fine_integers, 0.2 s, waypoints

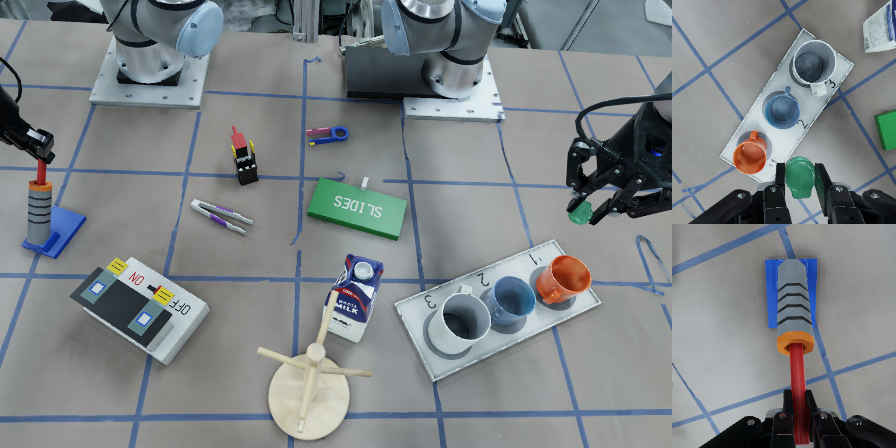R 389 -446 149, -17 7 -98, -35 -94 -1, 13. L 578 375 314, 0 0 -100, -55 -83 0, 27. Camera 881 -1 772, -51 8 -86, 2 100 8
38894,-44550,14945,-30365,5446,2734,1293,57829,37500,31356,30077,-9044,27,2730

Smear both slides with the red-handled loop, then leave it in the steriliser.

39211,-44597,14664,-30367,5437,2731,9,57841,37483,31353,30080,-9039,35,10
